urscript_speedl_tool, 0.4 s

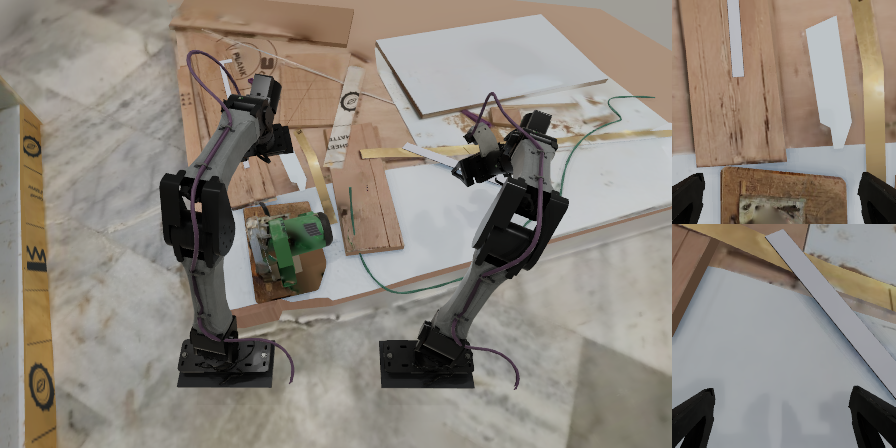R 358 749 602, -32 80 52, 87 2 49, 77. L -168 722 622, -10 91 41, 97 0 24, 84. Camera 903, 2 87 49, 100 -2 0

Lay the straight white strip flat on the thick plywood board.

speedl(in_tool([-0.010, 0.092, 0.095, 0.17, 0.09, -0.24]), a=5) # right
rq_move(41) # right
speedl(in_tool([0.013, 0.088, 0.162, 0.07, -0.03, -0.12]), a=5) # left
rq_move(42) # left
